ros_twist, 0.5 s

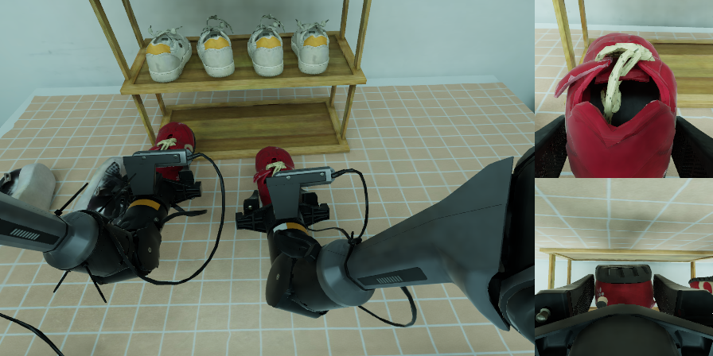R 355 -37 74, 91 9 -40, -10 100 -1, 66. L 415 168 82, 96 4 -29, 4 -100 -1, 65. Camera 6 -25 496, 68 1 -73, -1 -100 -2

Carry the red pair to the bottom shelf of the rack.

right_twist: {linear: {x: 0.001, y: 0.000, z: 0.000}, angular: {x: 0.00, y: 0.00, z: 0.00}}
right_gripper: {position: 0.026}
left_twist: {linear: {x: -0.001, y: -0.003, z: -0.001}, angular: {x: 0.00, y: 0.00, z: 0.00}}
left_gripper: {position: 0.025}
